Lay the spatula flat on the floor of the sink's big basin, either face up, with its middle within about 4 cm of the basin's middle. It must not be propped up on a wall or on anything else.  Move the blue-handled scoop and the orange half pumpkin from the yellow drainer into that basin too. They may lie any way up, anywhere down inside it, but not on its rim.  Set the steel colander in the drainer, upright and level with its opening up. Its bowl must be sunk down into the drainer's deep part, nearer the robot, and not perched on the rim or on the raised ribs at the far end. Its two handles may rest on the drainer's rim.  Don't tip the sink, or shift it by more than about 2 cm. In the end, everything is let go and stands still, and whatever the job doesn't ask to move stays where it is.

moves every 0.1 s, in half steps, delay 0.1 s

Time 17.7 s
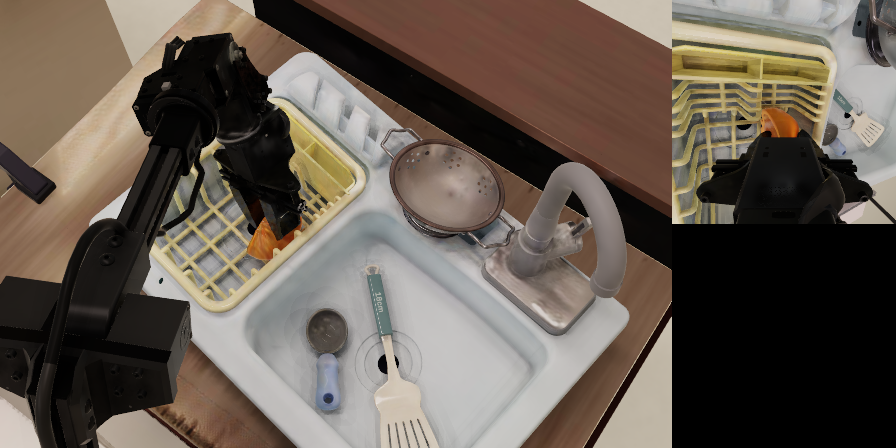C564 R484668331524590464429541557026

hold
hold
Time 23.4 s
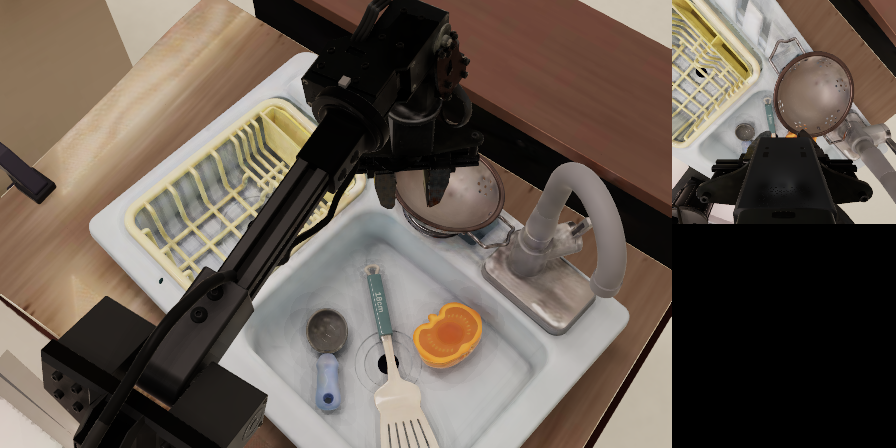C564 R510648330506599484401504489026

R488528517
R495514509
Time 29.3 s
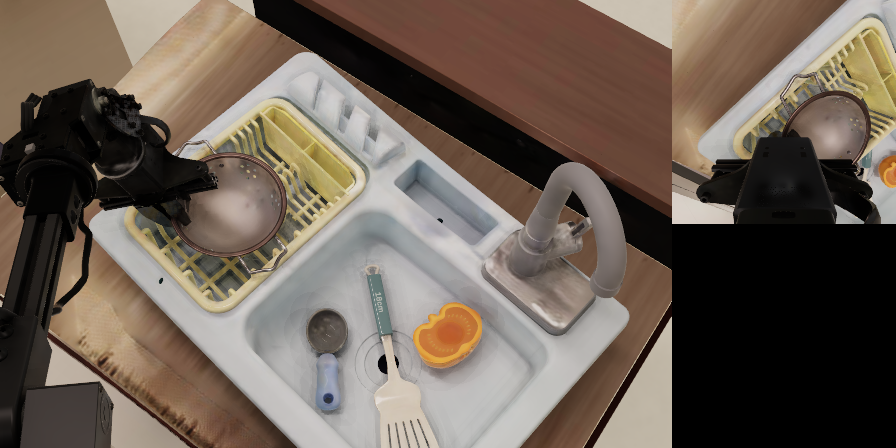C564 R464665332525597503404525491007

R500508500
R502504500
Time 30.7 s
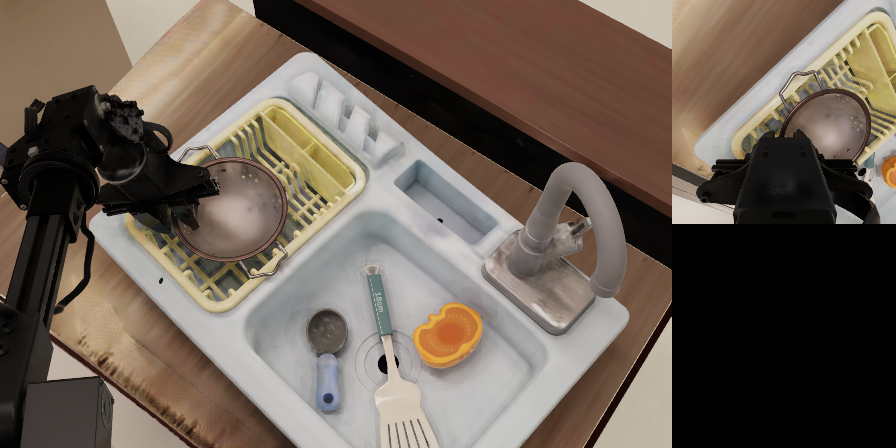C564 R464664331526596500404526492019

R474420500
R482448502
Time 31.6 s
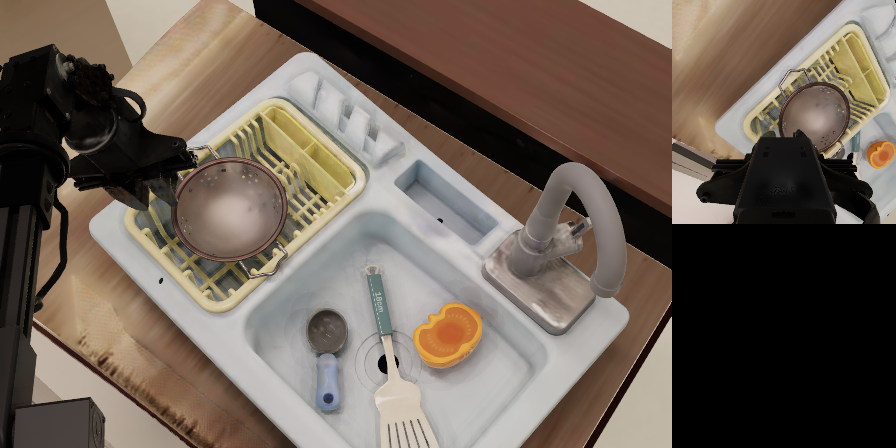C564 R462654331527596501404527492019

hold
hold
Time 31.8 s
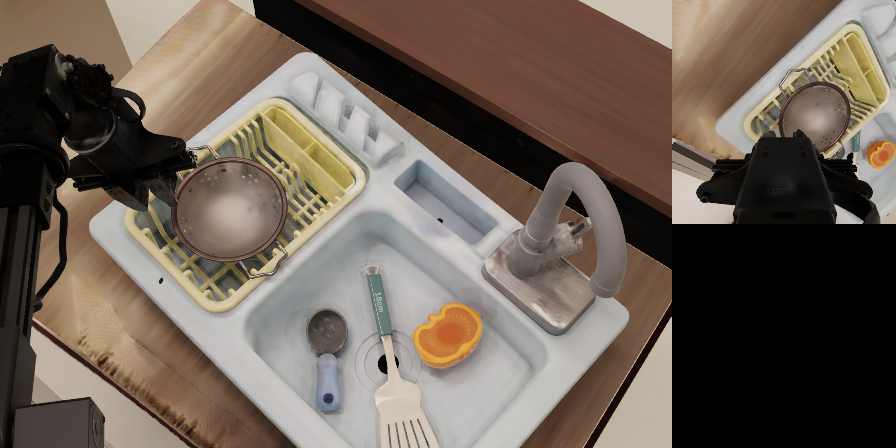C564 R461654331527596501404527492019

hold
hold
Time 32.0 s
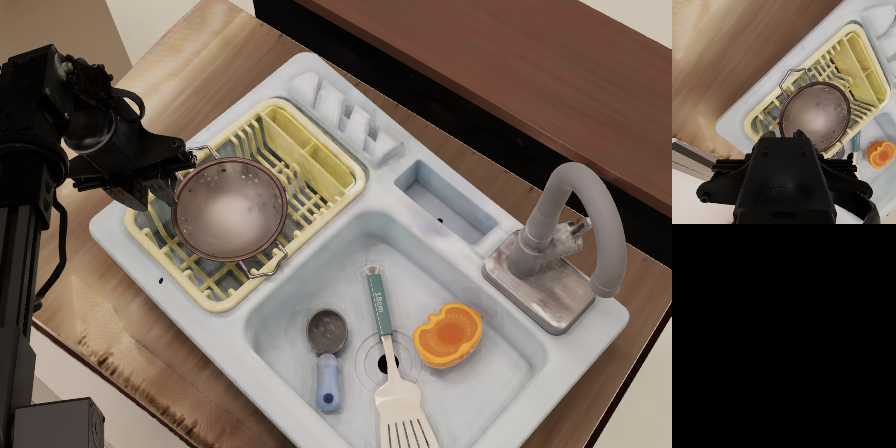C564 R461654331527596501404527492019

hold
hold
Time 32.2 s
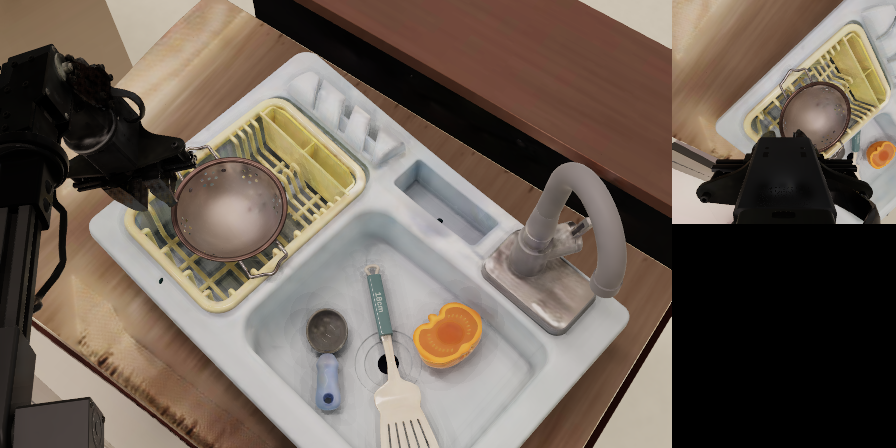C564 R461654331527596501404527492019

hold
hold
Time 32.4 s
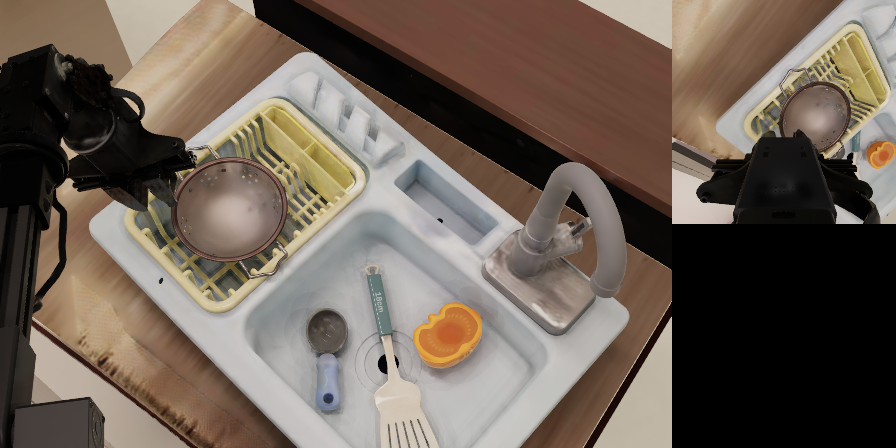C564 R461654331527596501404527492019

hold
hold
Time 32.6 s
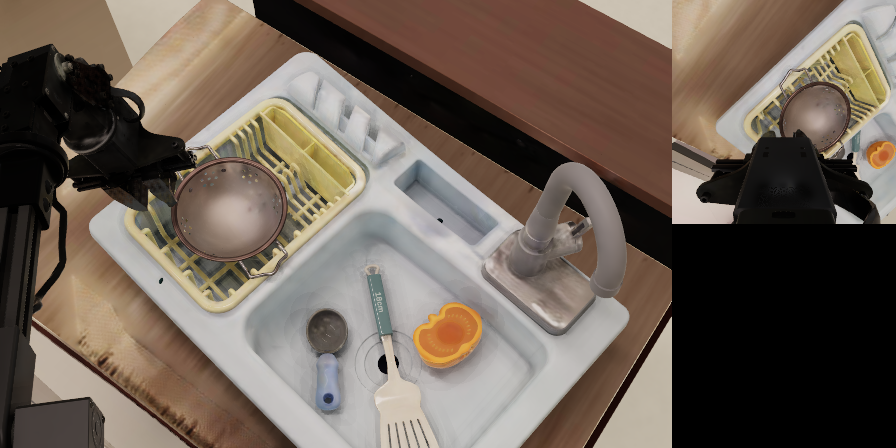C564 R461654331527596501404527492019

hold
hold
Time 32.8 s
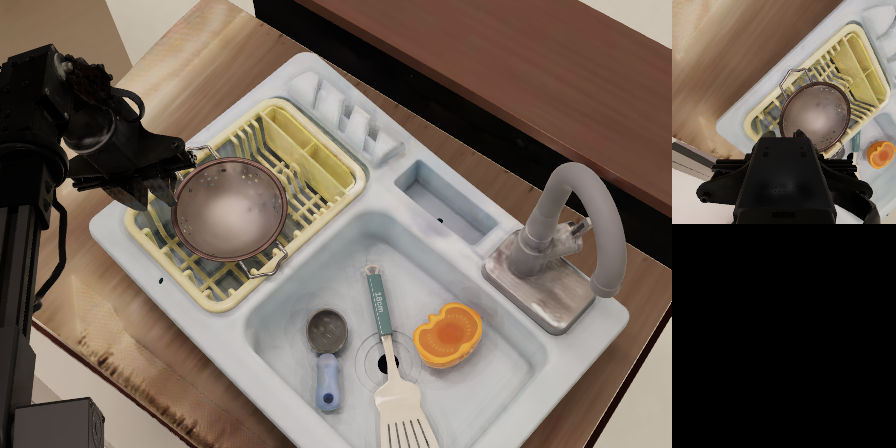C564 R461654331527596501404527492019

done
